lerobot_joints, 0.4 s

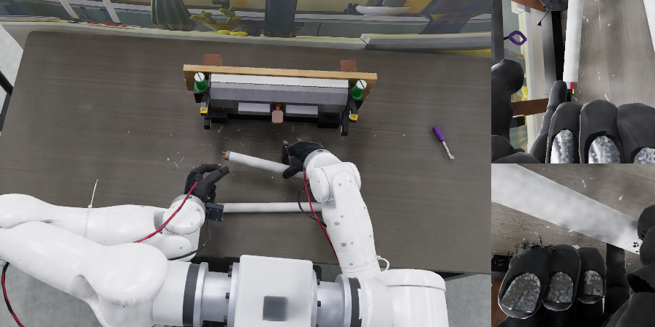R joints -94 -83 71 -115 -80 5 61, 371 -45 97, -25 59 -76, -92 11 39, 20, tips 8 -139 202, 7 -165 193, 2 -128 109, 15 -127 98, 24 -125 89. L joints 37 -22 17 -144 -80 -5 76, 315 112 193, 70 -72 0, 32 31 -90, 34, tips -18 137 193, -9 175 188, -18 123 105, -6 123 92, 0 126 80. Camera -41 48 1253, 34 1 -94, 7 -100 1
{"right_j1.pos": -94.3, "right_j2.pos": -82.7, "right_j3.pos": 71.3, "right_j4.pos": -115.3, "right_j5.pos": -79.9, "right_j6.pos": 4.9, "right_j7.pos": 61.4, "right_grip.pos": 22, "right_thumb_x.pos": 7.7, "right_thumb_y.pos": -138.5, "right_thumb_z.pos": 201.9, "right_index_x.pos": 6.8, "right_index_y.pos": -165.0, "right_index_z.pos": 192.5, "right_middle_x.pos": 2.3, "right_middle_y.pos": -128.3, "right_middle_z.pos": 109.4, "right_ring_x.pos": 15.1, "right_ring_y.pos": -127.2, "right_ring_z.pos": 97.9, "right_little_x.pos": 24.3, "right_little_y.pos": -125.1, "right_little_z.pos": 89.4, "left_j1.pos": 36.5, "left_j2.pos": -22.2, "left_j3.pos": 17.5, "left_j4.pos": -144.3, "left_j5.pos": -80.0, "left_j6.pos": -4.7, "left_j7.pos": 76.1, "left_grip.pos": 38, "left_thumb_x.pos": -18.2, "left_thumb_y.pos": 136.7, "left_thumb_z.pos": 193.3, "left_index_x.pos": -9.4, "left_index_y.pos": 175.2, "left_index_z.pos": 188.4, "left_middle_x.pos": -18.2, "left_middle_y.pos": 122.7, "left_middle_z.pos": 104.9, "left_ring_x.pos": -6.2, "left_ring_y.pos": 123.0, "left_ring_z.pos": 92.4, "left_little_x.pos": -0.3, "left_little_y.pos": 126.0, "left_little_z.pos": 80.1}

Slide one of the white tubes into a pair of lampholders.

{"right_j1.pos": -95.1, "right_j2.pos": -82.0, "right_j3.pos": 76.1, "right_j4.pos": -120.7, "right_j5.pos": -73.5, "right_j6.pos": 5.0, "right_j7.pos": 73.1, "right_grip.pos": 0, "right_thumb_x.pos": 7.5, "right_thumb_y.pos": -138.9, "right_thumb_z.pos": 201.8, "right_index_x.pos": 6.8, "right_index_y.pos": -165.0, "right_index_z.pos": 192.5, "right_middle_x.pos": 2.3, "right_middle_y.pos": -128.3, "right_middle_z.pos": 109.4, "right_ring_x.pos": 15.1, "right_ring_y.pos": -127.2, "right_ring_z.pos": 97.9, "right_little_x.pos": 24.3, "right_little_y.pos": -125.1, "right_little_z.pos": 89.4, "left_j1.pos": 36.1, "left_j2.pos": -34.6, "left_j3.pos": 7.5, "left_j4.pos": -143.5, "left_j5.pos": -99.0, "left_j6.pos": -7.0, "left_j7.pos": 88.6, "left_grip.pos": 42, "left_thumb_x.pos": -18.0, "left_thumb_y.pos": 136.8, "left_thumb_z.pos": 193.2, "left_index_x.pos": -9.3, "left_index_y.pos": 175.1, "left_index_z.pos": 188.3, "left_middle_x.pos": -18.2, "left_middle_y.pos": 122.7, "left_middle_z.pos": 104.8, "left_ring_x.pos": -6.0, "left_ring_y.pos": 123.0, "left_ring_z.pos": 92.6, "left_little_x.pos": -0.3, "left_little_y.pos": 126.0, "left_little_z.pos": 80.1}
